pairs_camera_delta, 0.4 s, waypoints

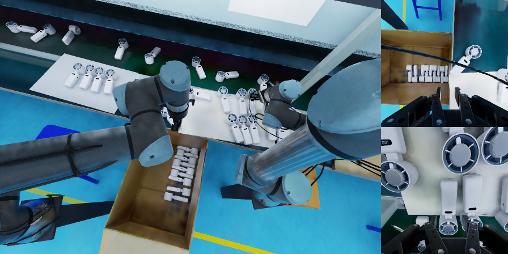R 386 -165 866, 0 -7 100, -99 -13 0, 58. L -51 -18 648, -4 36 93, 19 -91 36, 34. Camera 769, 6 -42 -90

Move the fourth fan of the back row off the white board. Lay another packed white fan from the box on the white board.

R: position x=+1 y=-1 z=-1 rotation rx=+0.1 ry=+0.0 rz=+0.0 grip=-1 | L: position x=+48 y=+129 z=+126 rotation rx=-2.8 ry=+0.4 rz=-0.7 grip=+1
